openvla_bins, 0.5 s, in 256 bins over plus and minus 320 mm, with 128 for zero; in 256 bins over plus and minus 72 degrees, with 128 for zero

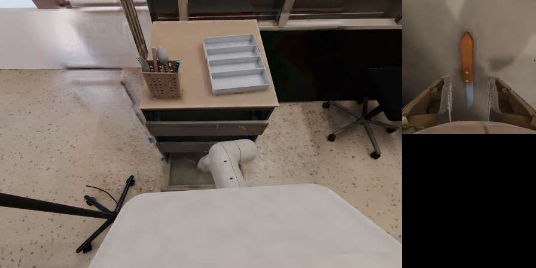R -2 225 1383, -25 20 95, -45 84 -30, 49. Camera 1454, 0 -46 -89

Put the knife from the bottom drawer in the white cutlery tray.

125 129 135 128 127 127 70
